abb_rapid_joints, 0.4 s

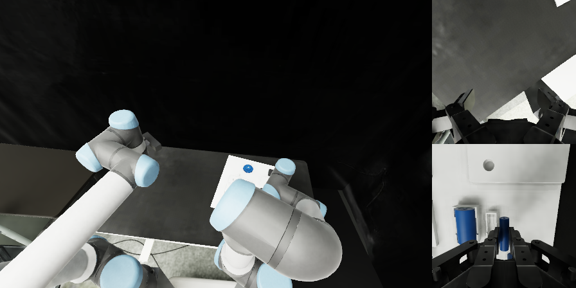R joints -212 -94 138 -134 -90 -18, 368 -325 68, 0 0 -100, -25 -97 0, 13. L joints -204 -117 115 -90 -89 18, 336 247 307, 3 0 -100, -68 -74 -2, 85. Camera -127 -43 964, 70 1 -71, 3 -100 3
T_ROB_R: MoveAbsJ [-212.4,-94.1,138.2,-134.0,-90.0,-17.8], vmax, fine, tool0;
T_ROB_R: g_MoveTo 12.6;
T_ROB_L: MoveAbsJ [-204.5,-116.6,115.5,-89.9,-89.2,17.9], vmax, fine, tool0;
T_ROB_L: g_MoveTo 84.9;

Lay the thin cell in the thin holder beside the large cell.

T_ROB_R: MoveAbsJ [-208.8,-90.6,139.7,-139.0,-89.9,-13.5], vmax, fine, tool0;
T_ROB_R: g_MoveTo 0.1;
